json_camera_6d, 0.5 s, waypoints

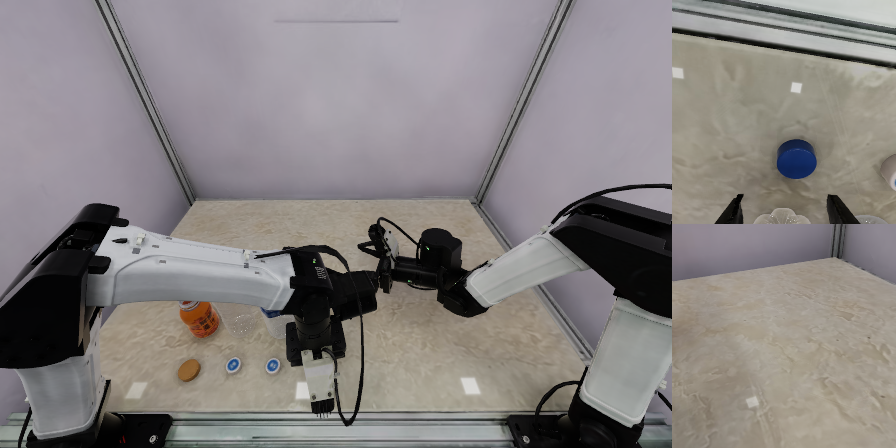R 47 87 587, -91 -11 40, 38 -59 71, 93. L -36 263 495, 0 76 65, -99 10 -12, 46. Camera 574, 0 -76 -65
{"right": {"position": [0.047, 0.087, 0.587], "rotation": [-0.156, -0.801, -0.578, 0.383, -0.589, 0.712], "gripper": 0.093}, "left": {"position": [-0.036, 0.263, 0.495], "rotation": [0.161, 0.637, -0.754, -0.987, 0.105, -0.123], "gripper": 0.046}}

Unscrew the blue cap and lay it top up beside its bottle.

{"right": {"position": [0.047, 0.087, 0.587], "rotation": [-0.156, -0.800, -0.580, 0.383, -0.590, 0.710], "gripper": 0.094}, "left": {"position": [-0.067, 0.231, 0.448], "rotation": [0.356, 0.614, -0.704, -0.934, 0.211, -0.288], "gripper": 0.048}}
